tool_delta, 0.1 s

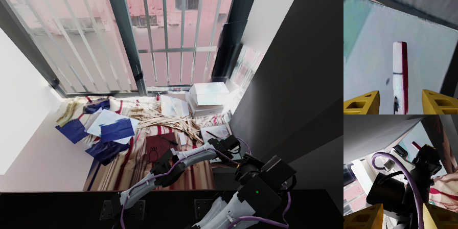R 284 559 193, 25 71 66, -42 69 -59, 35. L 302 783 322, 46 85 25, 48 -1 -88, 38. Camera 821, -2 78 63, 100 2 0

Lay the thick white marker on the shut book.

R498499496497498501499 L509499470500500500501
